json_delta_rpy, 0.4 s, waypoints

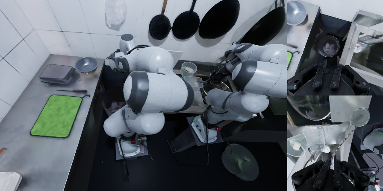R 285 -401 539, 9 39 -92, -97 24 1, 11. L 425 276 565, 20 2 -98, 11 -99 0, 42. Camera -259 311 1274, 53 -16 -83, -17 -98 8

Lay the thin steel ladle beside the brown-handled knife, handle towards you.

{"right": {"position": {"x": 4.6, "y": 166.3, "z": 44.6}, "rotation": {"roll": 1.1, "pitch": -0.6, "yaw": 28.5}, "grip": 0.00}, "left": {"position": {"x": -58.0, "y": -142.5, "z": 32.1}, "rotation": {"roll": 0.0, "pitch": -0.6, "yaw": -28.9}, "grip": 0.47}}
